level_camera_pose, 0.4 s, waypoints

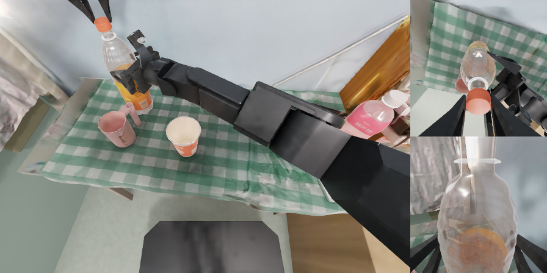R -224 337 422, -90 9 44, 44 1 90, 80. L -231 214 429, -1 100 0, 98 1 18, 31. Base. Camera 521, 0 87 50, 100 0 0
R444584355410509544544501590080 L442553357499600500598501518031 B500500500

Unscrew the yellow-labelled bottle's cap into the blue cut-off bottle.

R445585356411509544544501590070 L442553357499600500598500518000
